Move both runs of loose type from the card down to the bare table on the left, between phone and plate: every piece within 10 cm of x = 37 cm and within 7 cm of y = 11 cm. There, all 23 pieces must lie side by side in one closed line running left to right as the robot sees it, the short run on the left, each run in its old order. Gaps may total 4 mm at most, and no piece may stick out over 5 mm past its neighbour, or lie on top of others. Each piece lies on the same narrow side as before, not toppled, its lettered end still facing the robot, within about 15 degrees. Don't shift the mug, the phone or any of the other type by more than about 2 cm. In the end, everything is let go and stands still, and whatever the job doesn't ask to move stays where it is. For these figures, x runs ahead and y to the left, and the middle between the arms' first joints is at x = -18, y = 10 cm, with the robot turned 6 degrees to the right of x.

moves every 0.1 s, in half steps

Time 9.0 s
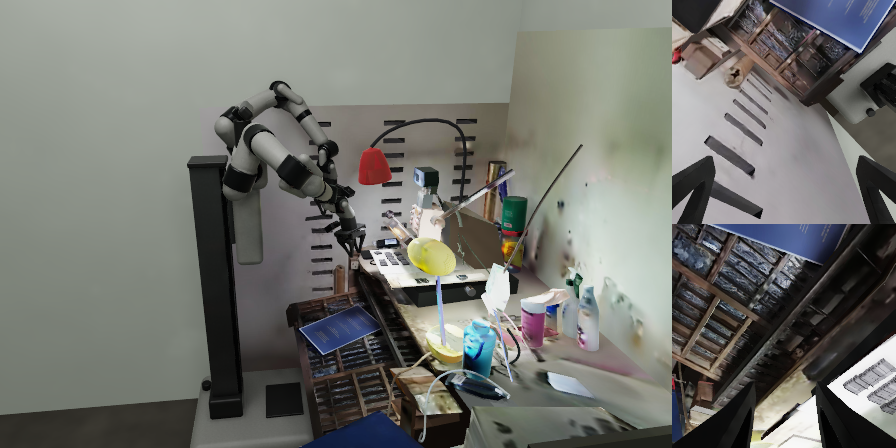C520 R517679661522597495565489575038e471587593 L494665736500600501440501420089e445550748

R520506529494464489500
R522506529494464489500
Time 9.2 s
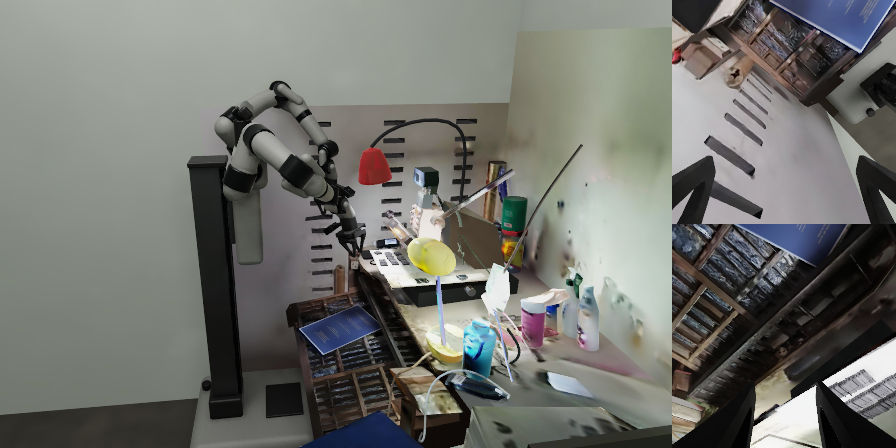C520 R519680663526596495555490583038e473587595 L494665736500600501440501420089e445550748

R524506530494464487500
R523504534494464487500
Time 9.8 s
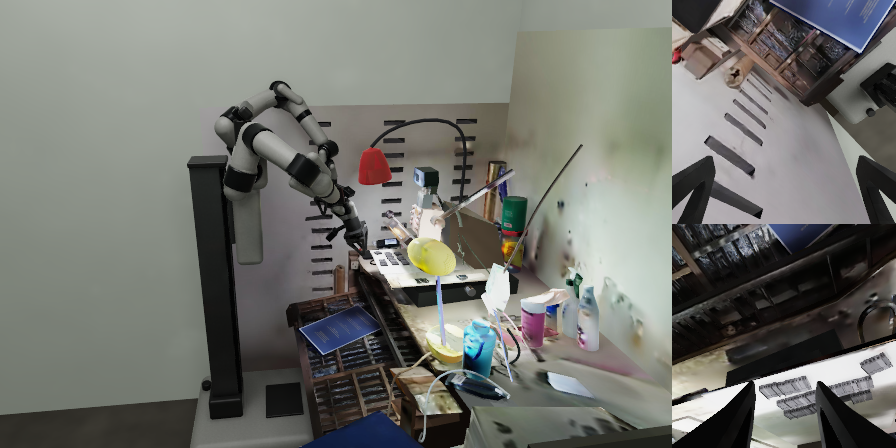C520 R525681671538593500522491597038e477587599 L494665736500600501440501420089e445550748

R521504533494462489500
R521504533494464487500
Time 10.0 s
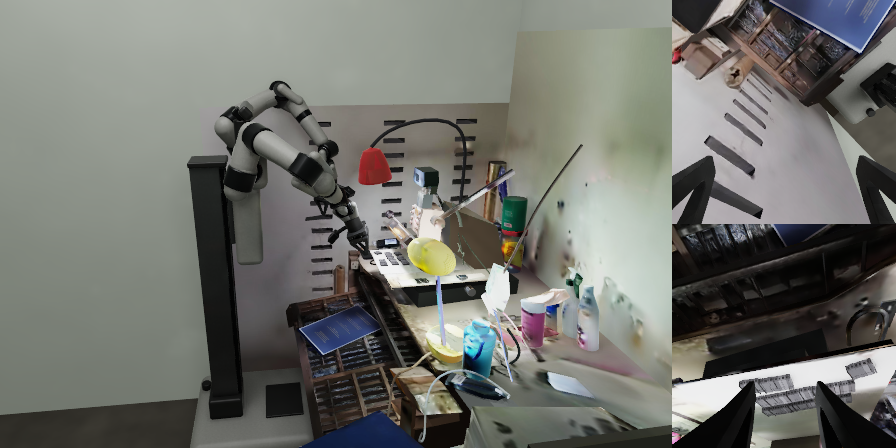C520 R528682674542591503506494600038e479587602 L494665736500600501440501420089e445550748

R517502535495466489500
R512504528497472492500
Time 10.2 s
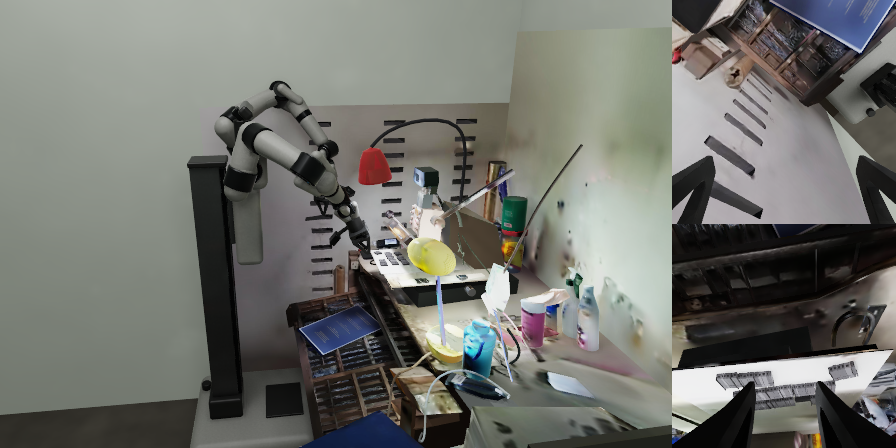C520 R530682677544589506495496600038e480587604 L494665736500600501440501420089e445550748

R513502522499476492500
R506502515499486496500
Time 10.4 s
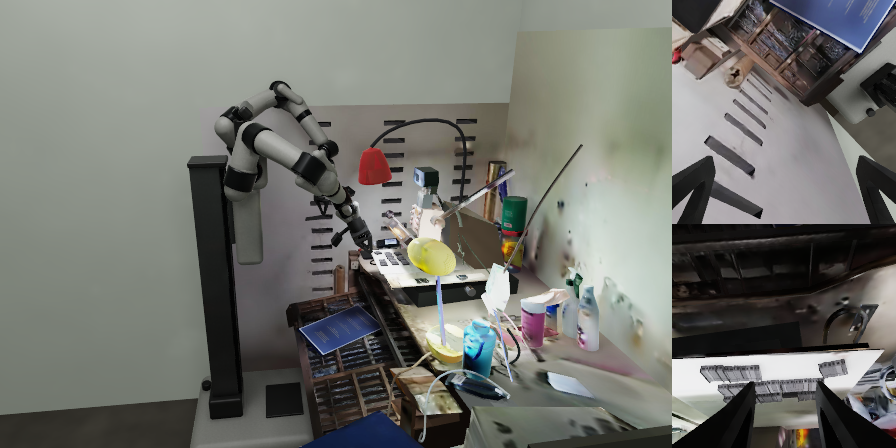C520 R531682678546588508488497599038e481587605 L494665736500600501440501420089e445550748

R504502513498488498500
R506500515499486496500
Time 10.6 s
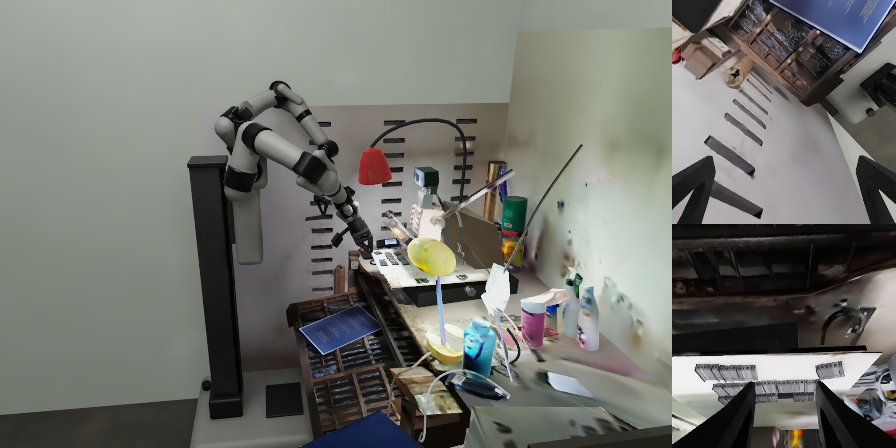C520 R532682679546588509484498599038e481587605 L494665736500600501440501420089e445550748

R508500515501486496500
R504502515499488496500
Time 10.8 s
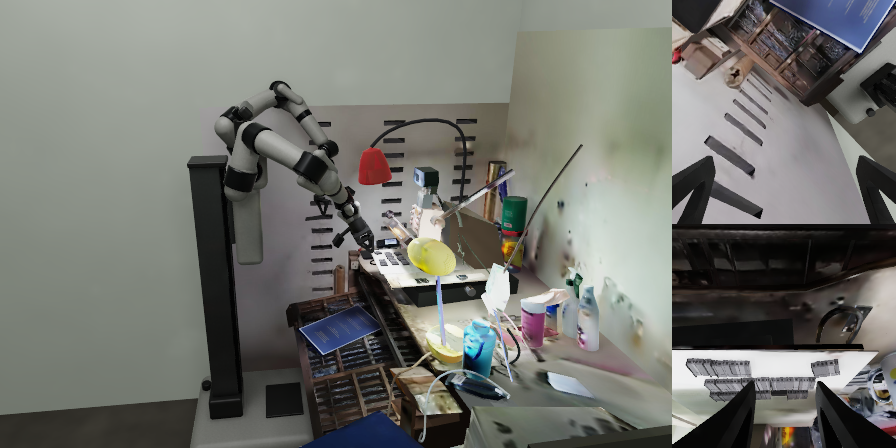C520 R532682680547588510481499598038e482587606 L494665736500600501440501420089e445550748

R504502515499488496500
R504502515499486496500
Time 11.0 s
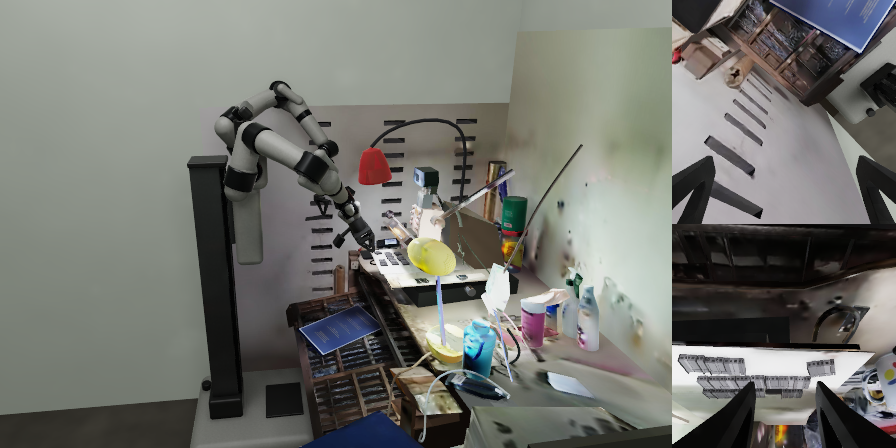C520 R533682681548587511477500597038e482587607 L494665736500600501440501420089e445550748

R503502510500490498500
R501502508
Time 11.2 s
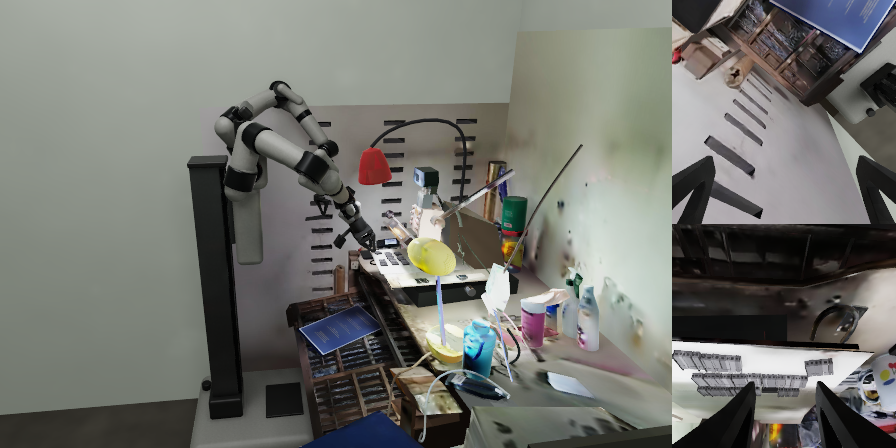C520 R533683681548587512475501597038e482587607 L494665736500600501440501420089e445550748

R499500506
R499500506
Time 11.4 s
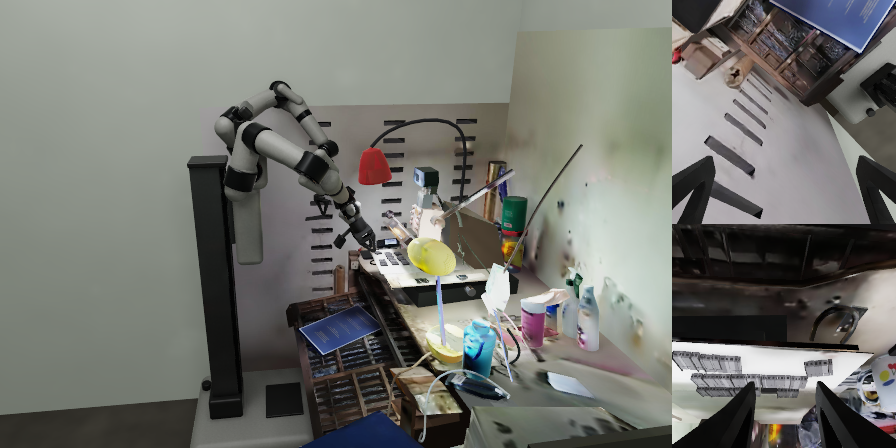C520 R533683681548587512475501597038e482587607 L494665736500600501440501420089e445550748

R499500506
R499500506
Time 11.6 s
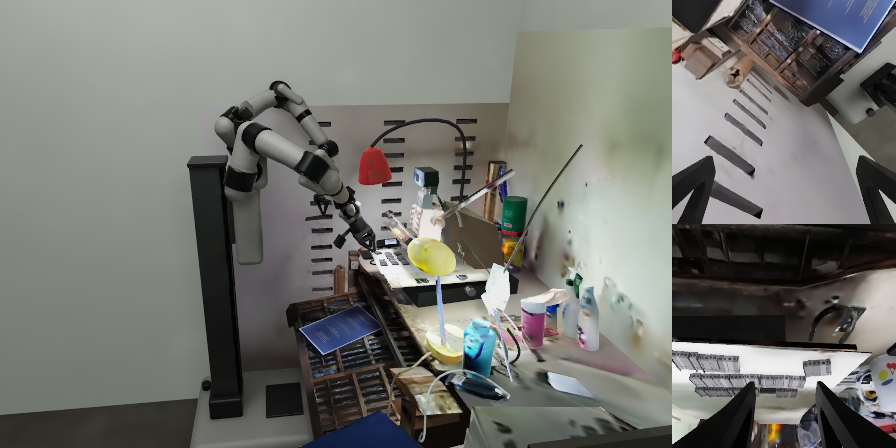C520 R533683682548587512474500597038e482587607 L494665736500600501440501420089e445550748

hold
hold
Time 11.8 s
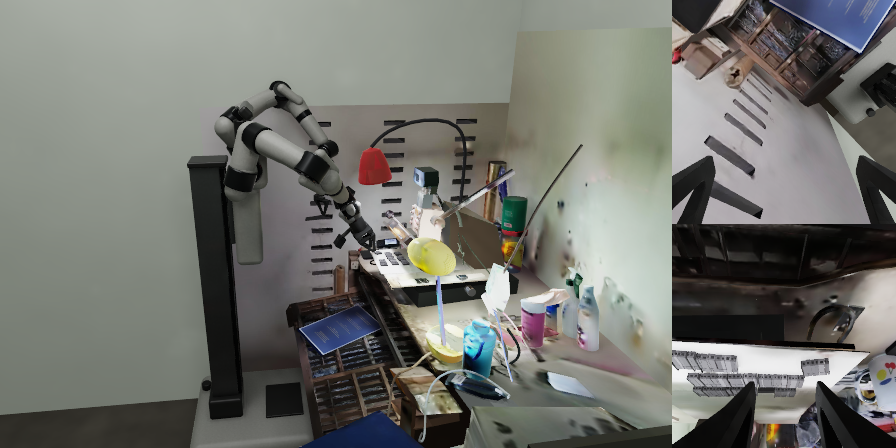C520 R533683682548587513474500597038e483587608 L494665736500600501440501420089e445550748

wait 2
R508506515500488500500
R518512531500476500500
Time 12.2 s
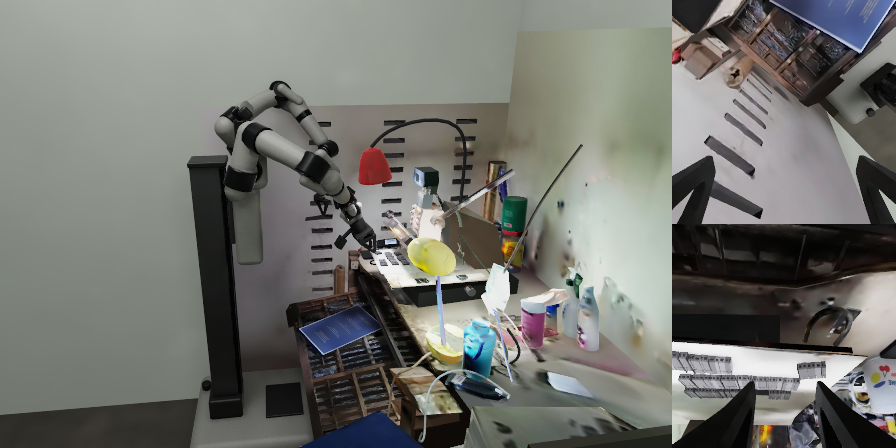C520 R534683683547587514470500596038e483587608 L494665736500600501440501420089e445550748

R523516540500472500500
R526514544502474498500
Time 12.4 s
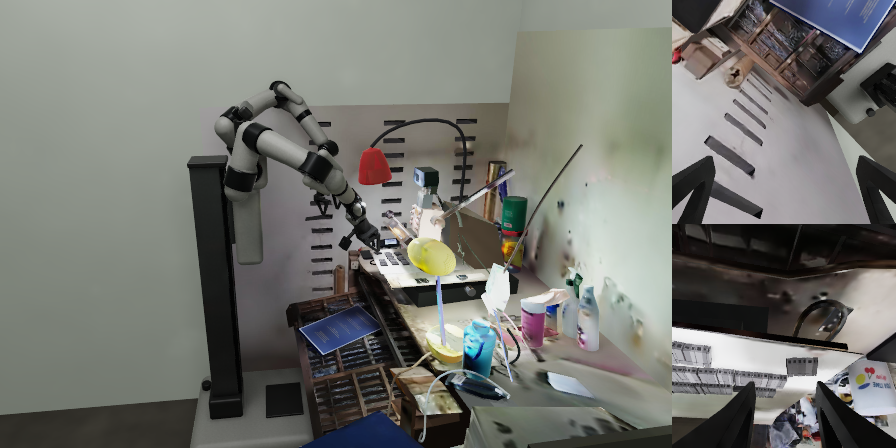C520 R538685687546586520459501591038e485589612 L494665736500600501440501420089e445550748

R516520531502484500500
R508522517502494502500
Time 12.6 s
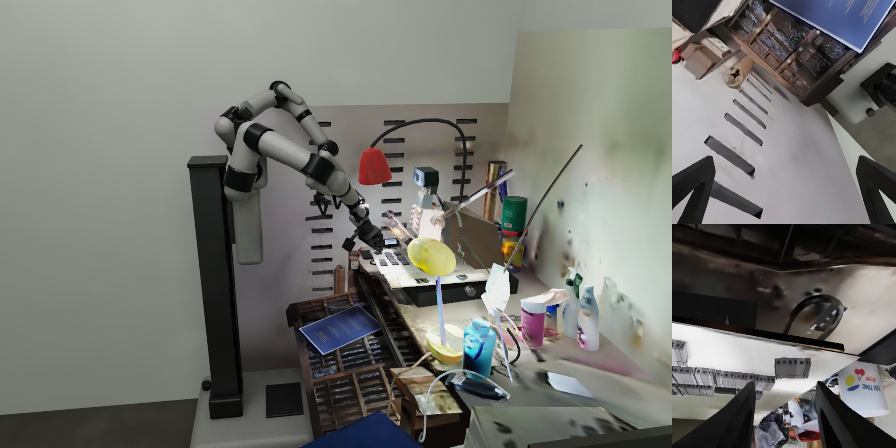C520 R539687689545586522455501589038e487590614 L494665736500600501440501420089e445550748

R503518510
R503514507
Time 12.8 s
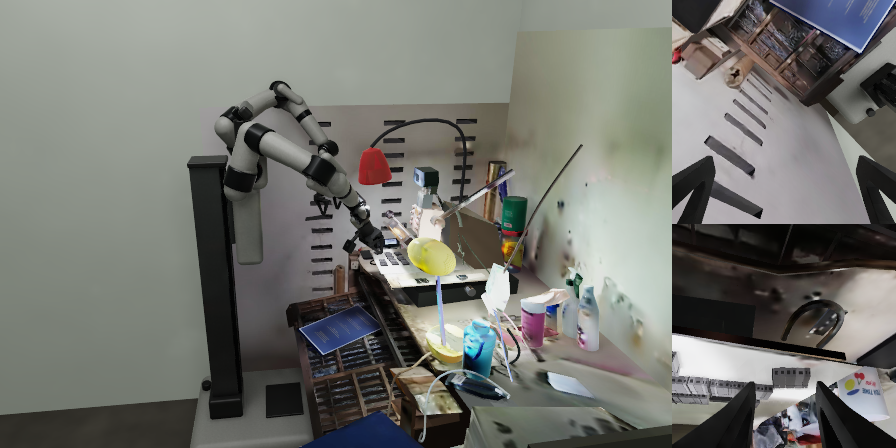C520 R540688690545586522454501589038e487591615 L494665736500600501440501420089e445550748

R501508506502500500495
R501502504502500500495
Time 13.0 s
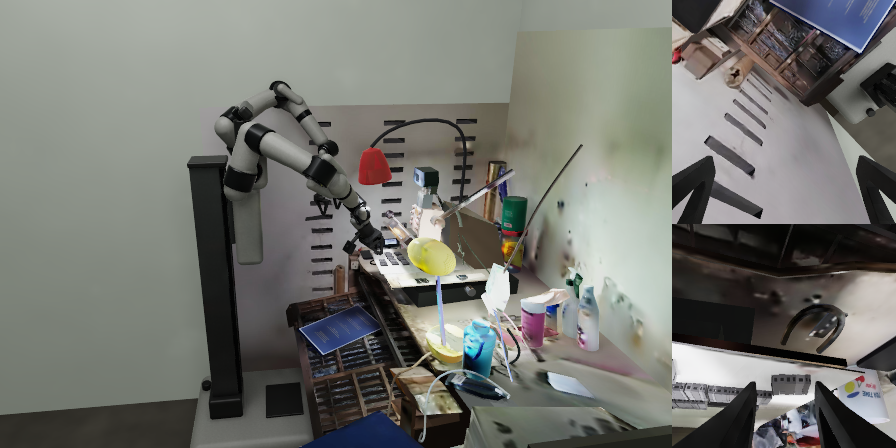C520 R540689690545587522454501589036e487592615 L494665736500600501440501420089e445550748

R499500504502500500493
R501500504500502500493
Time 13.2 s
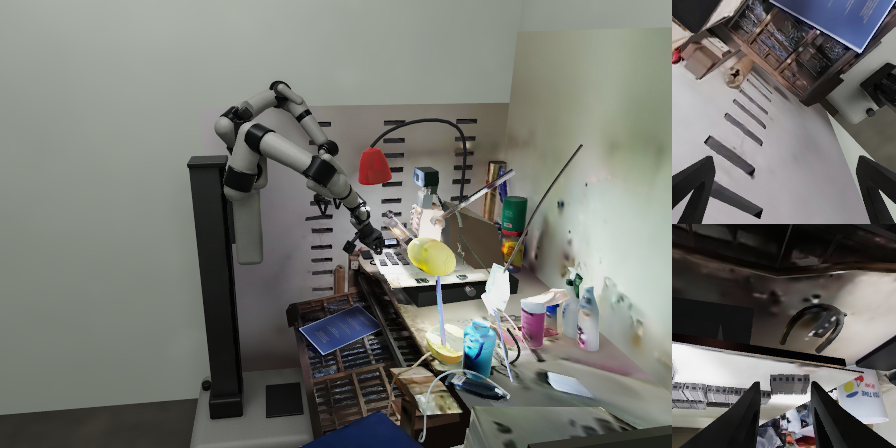C520 R540689690545586523454501589031e487592615 L494665736500600501440501420089e445550748

R499500504500502500493
R500500502502502500493
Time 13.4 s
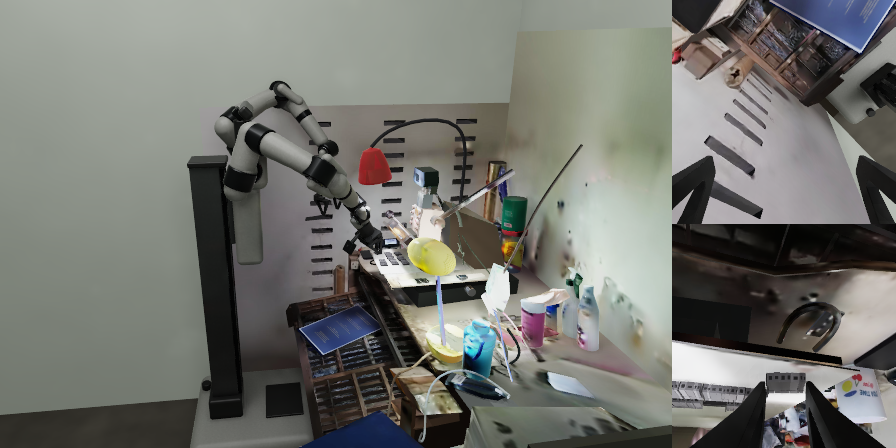C520 R540689690545586523453501589024e488592615 L494665736500600501440501420089e445550748

R500500498500502502493
R500500500500502502493
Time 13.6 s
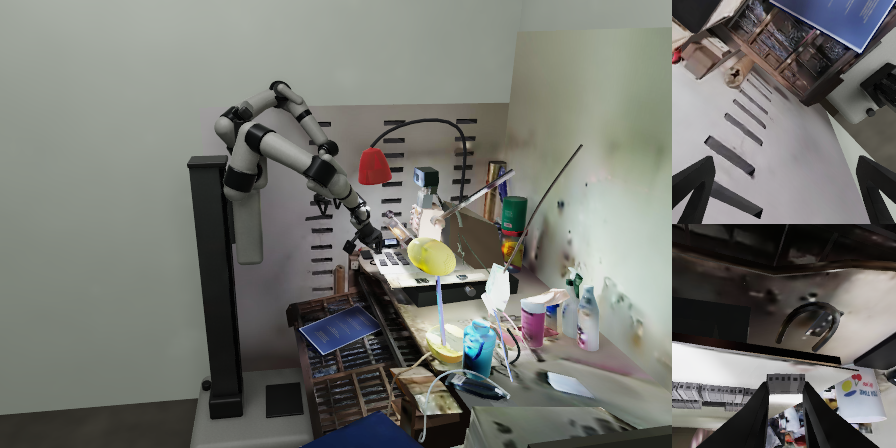C520 R540689691545586523454500589021e488592615 L494665736500600501440501420089e445550748

R500500500500500500493
R501502496500500500495
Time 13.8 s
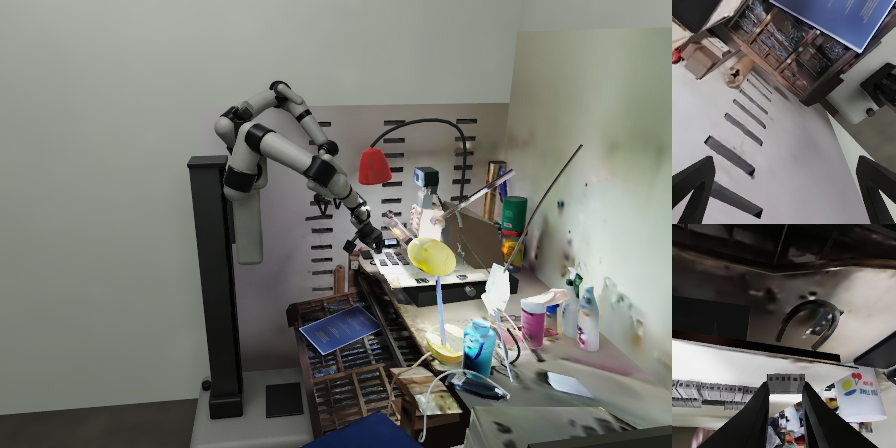C520 R540689691545586523454500589020e488592615 L494665736500600501440501420089e445550748

R498502498500500500495
R498492498500502500507
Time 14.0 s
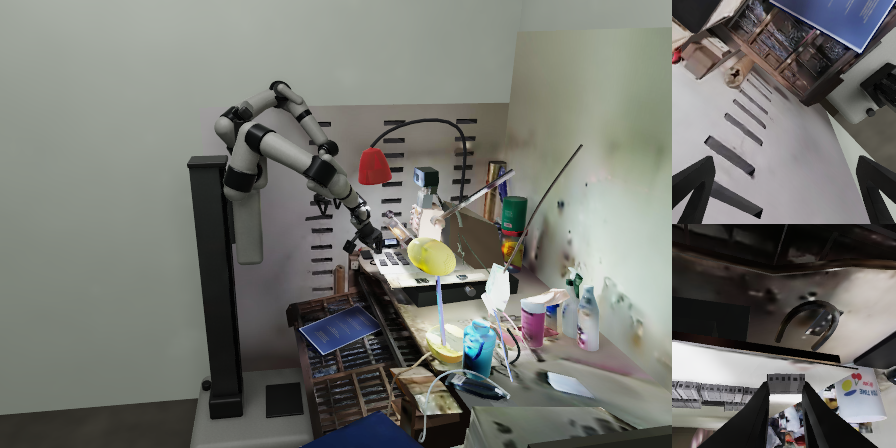C520 R540689691545586523454500589020e488592615 L494665736500600501440501420089e445550748

R500482498
R502484484500516500500
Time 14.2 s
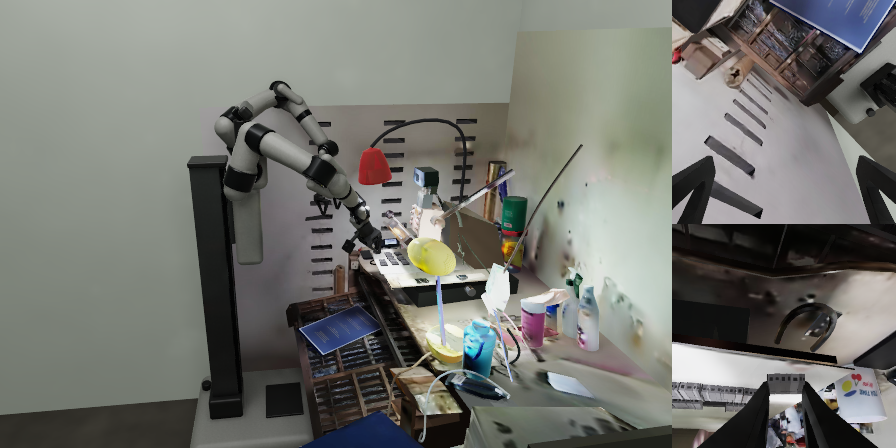C520 R539688690545587522456500590020e487592615 L494665736500600501440501420089e445550748

R510486473500528500500
R510492471500530500500
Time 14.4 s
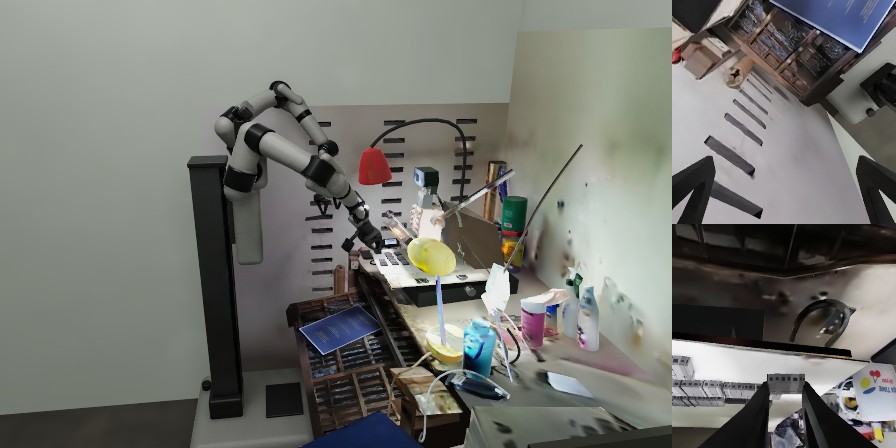C520 R540687687547587517466500594020e487591613 L494665736500600501440501420089e445550748

R507496477500524498500
R505498482500520498500
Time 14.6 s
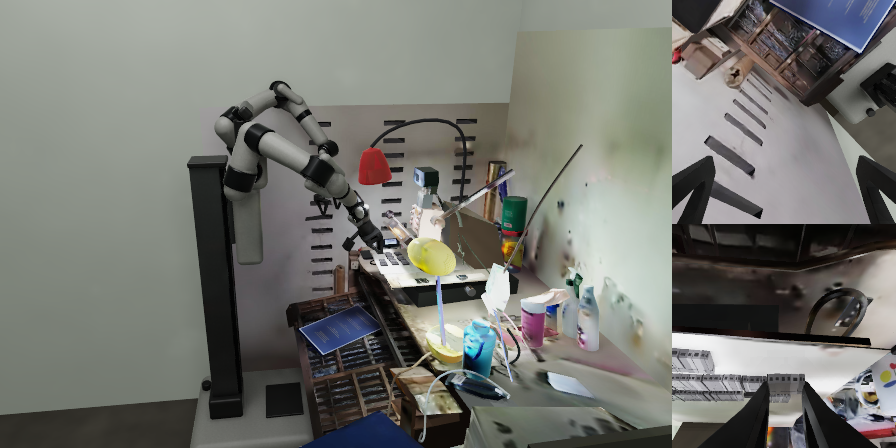C520 R541686685549586513473501596020e486591613 L494665736500600501440501420089e445550748

R499502490500512500500
R499504490502510502500
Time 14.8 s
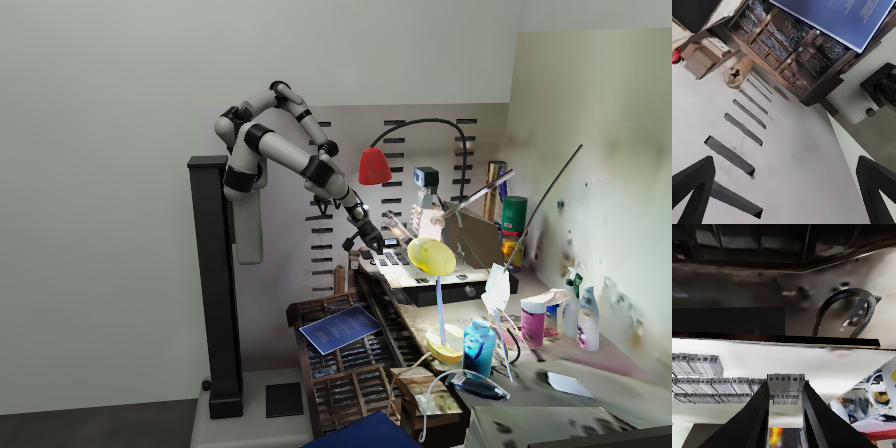C520 R541687684549586511477501597020e486592612 L494665736500600501440501420089e445550748

R499502490502510500500
R502502488500512500500
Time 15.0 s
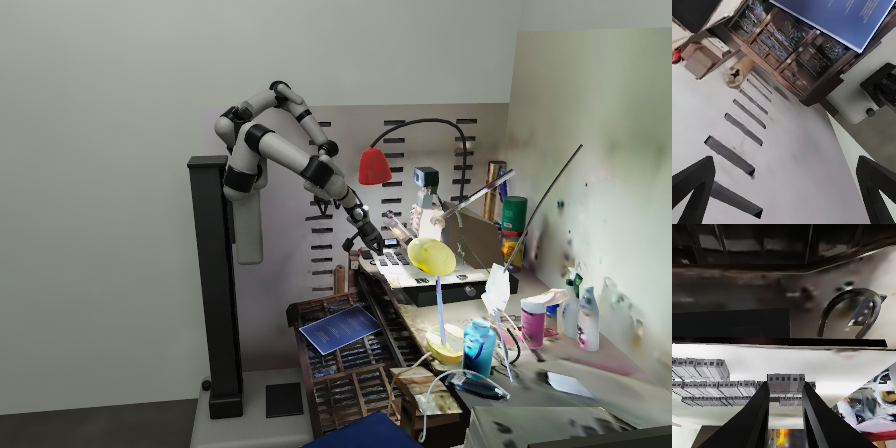C520 R541687683549586509480501598020e486592612 L494665736500600501440501420089e445550748

R501502490500512500500
R501502490502512500500
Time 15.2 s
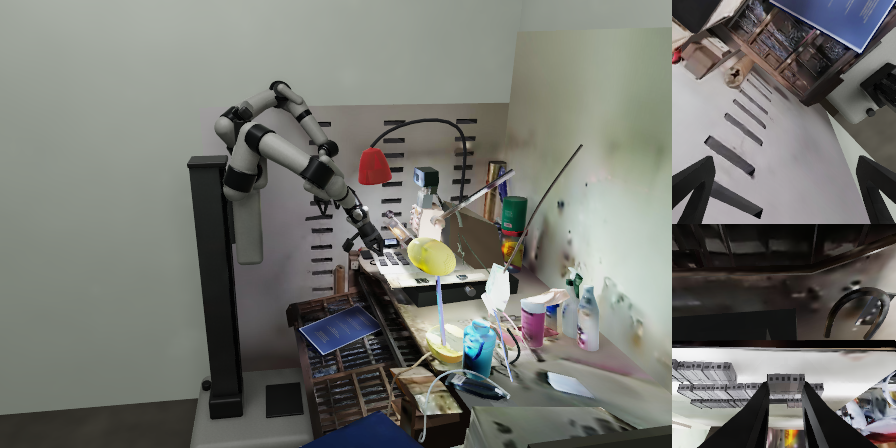C520 R542688682550586507484501599020e486593611 L494665736500600501440501420089e445550748

R501500492502510500500
R501500494500506500500
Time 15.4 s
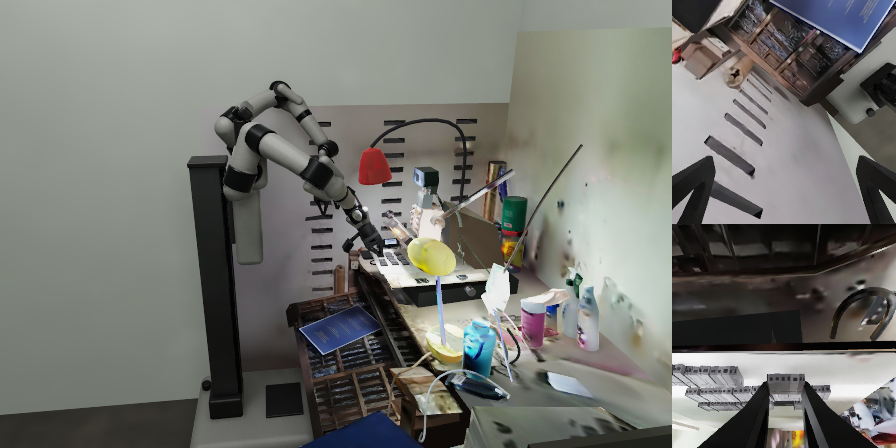C520 R542688681550587506487501599020e486593611 L494665736500600501440501420089e445550748

hold
R500496502
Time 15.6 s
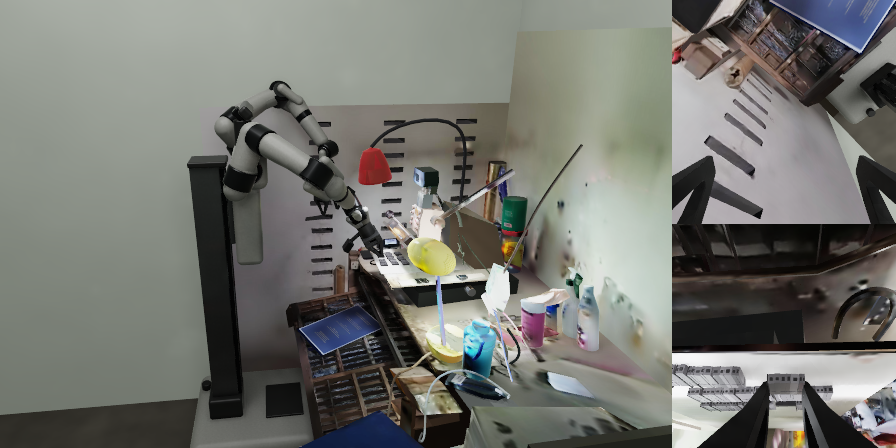C520 R542688681550587505487501599020e486593611 L494665736500600501440501420089e445550748

hold
hold
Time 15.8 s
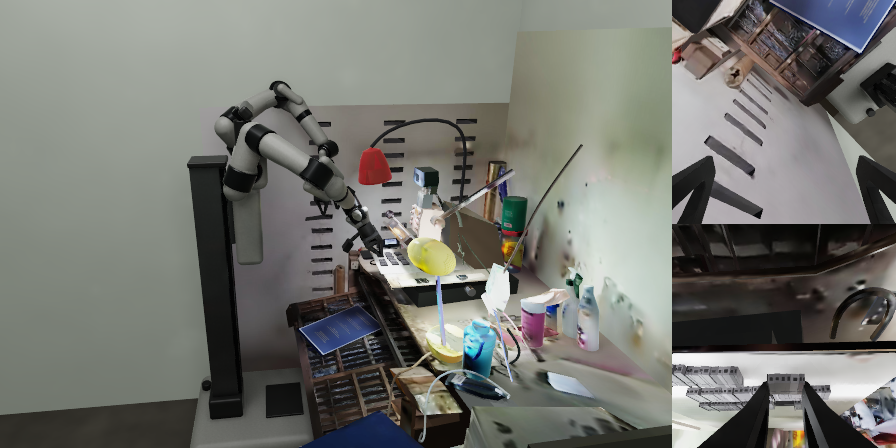C520 R542688681550587506487501599020e486593611 L494665736500600501440501420089e445550748

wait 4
R501504496
R501508490500502500500
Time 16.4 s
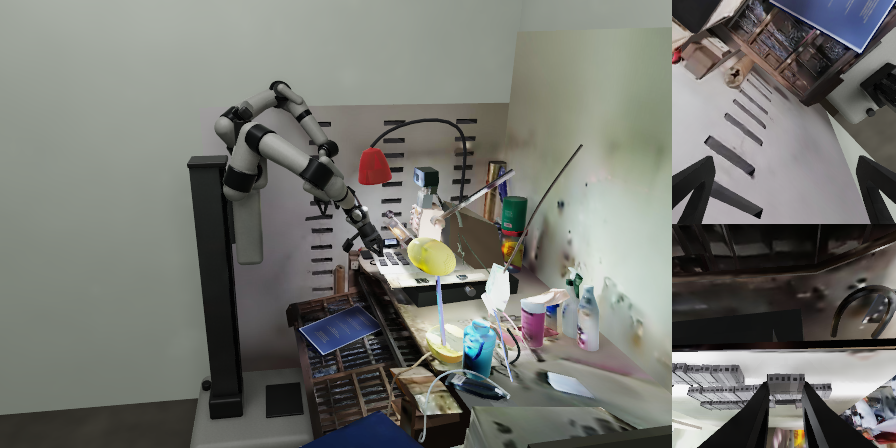C520 R542688681550586506488501599020e486593611 L494665736500600501440501420089e445550748

R502510488
R500512488
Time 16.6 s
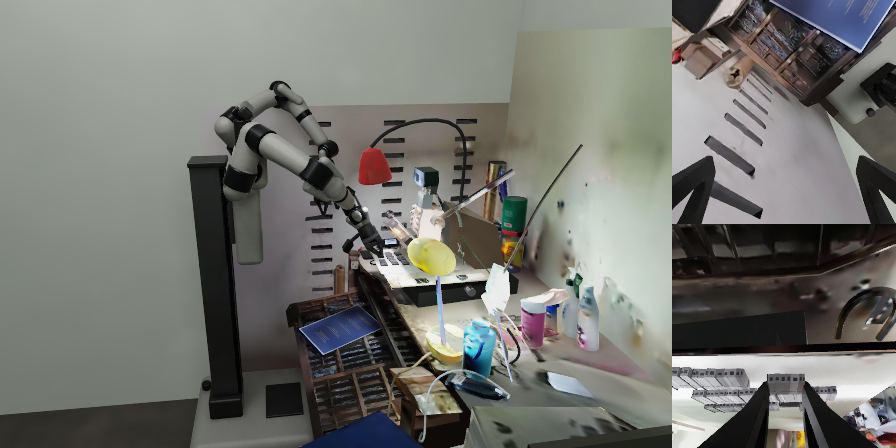C520 R542688680550587505489500599020e485593610 L494665736500600501440501420089e445550748

R499510492
R501508492
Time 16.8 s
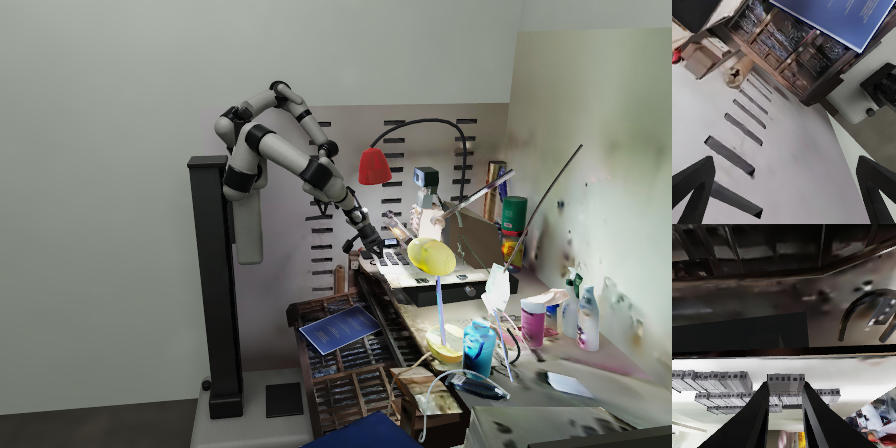C520 R542689679550587505490500599020e485593610 L494665736500600501440501420089e445550748

R501506494500500500514
R501506496500500500505
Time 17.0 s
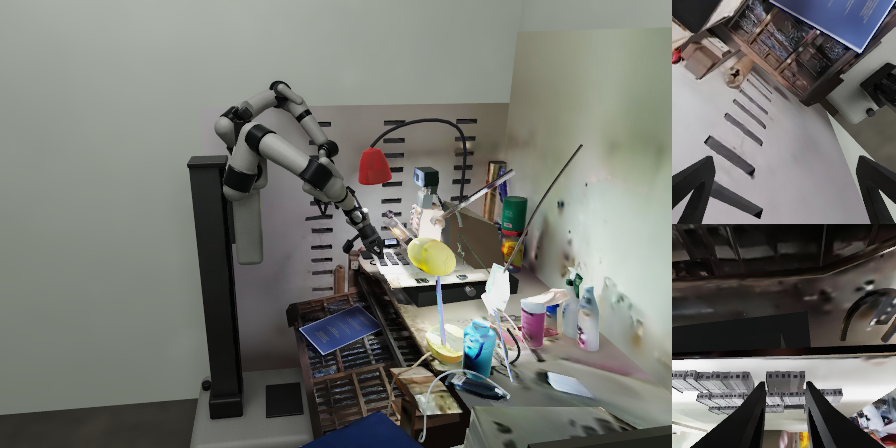C520 R542689679550587505490500599027e485593610 L494665736500600501440501420089e445550748

R501506496
R500506498
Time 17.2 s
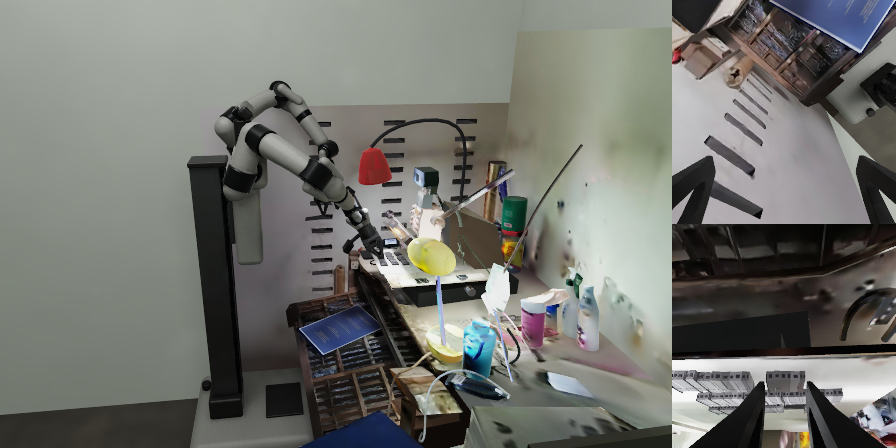C520 R542689679550587505490500600025e485593610 L494665736500600501440501420089e445550748

R501506496
R498504500
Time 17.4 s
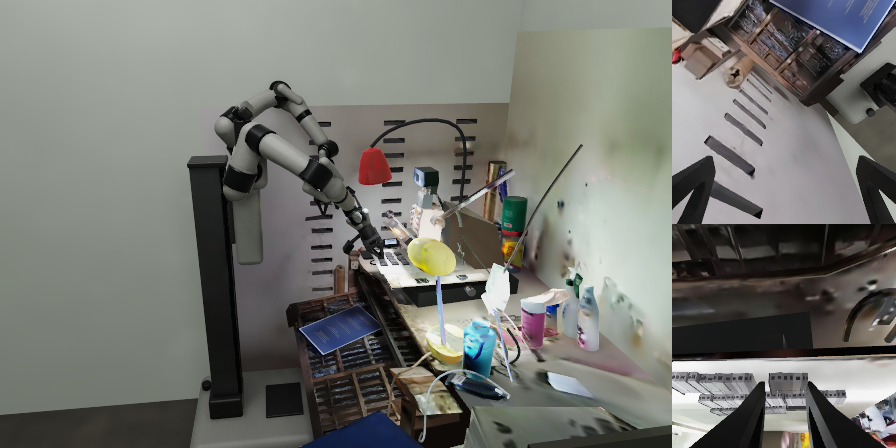C520 R542689679550587505490500600025e485593610 L494665736500600501440501420089e445550748

R498504500
R500496500
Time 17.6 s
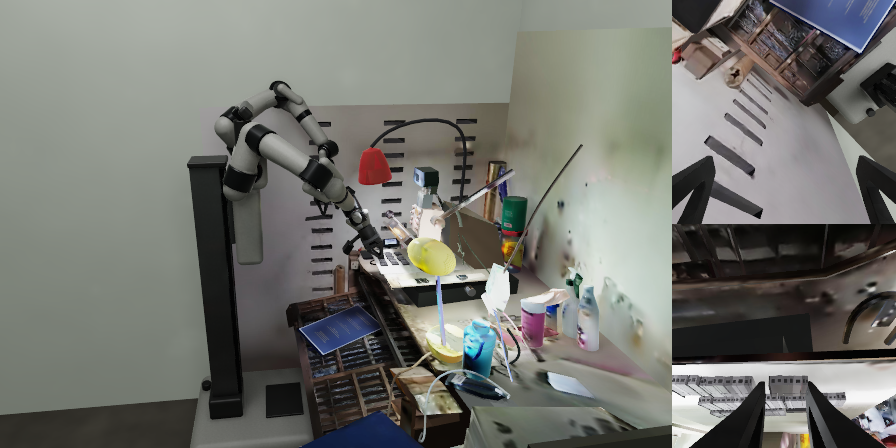C520 R542689679550587505490500599025e485593610 L494665736500600501440501420089e445550748

R500490500
R500480500
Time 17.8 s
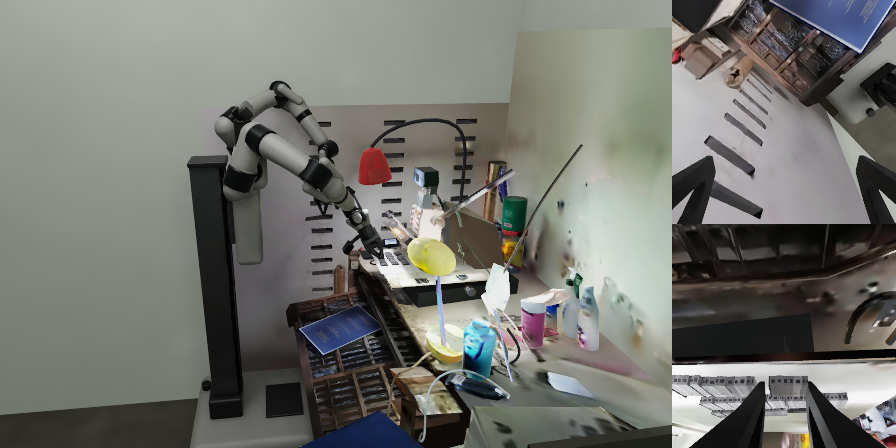C520 R542689678550587505490500599025e485593610 L494665736500600501440501420089e445550748

R498474500
R501478492500498500540
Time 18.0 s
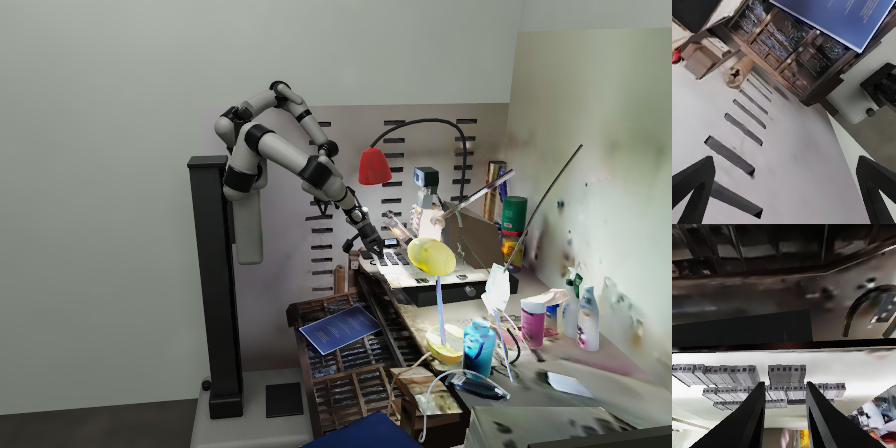C520 R542687678550587505489500599032e484592609 L494665736500600501440501420089e445550748

R503488482500500500540
R503492478500500500540
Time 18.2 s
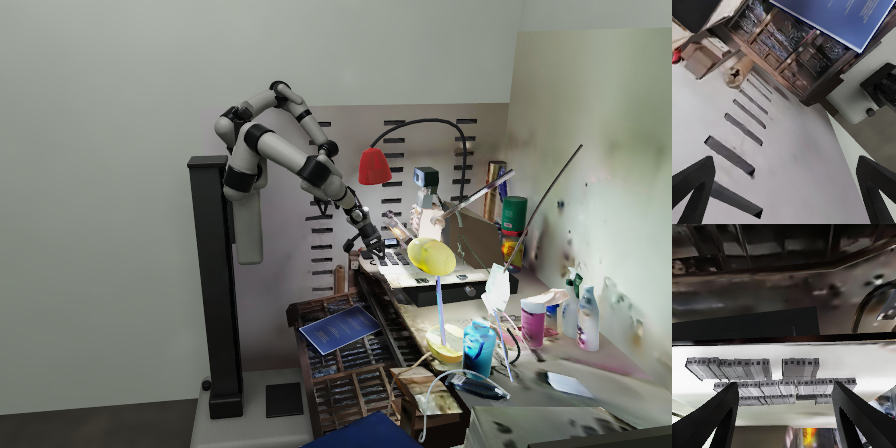C520 R542687676550587505490500599065e484591608 L494665736500600501440501420089e445550748

R501494482500500500532
R500498484500498500520
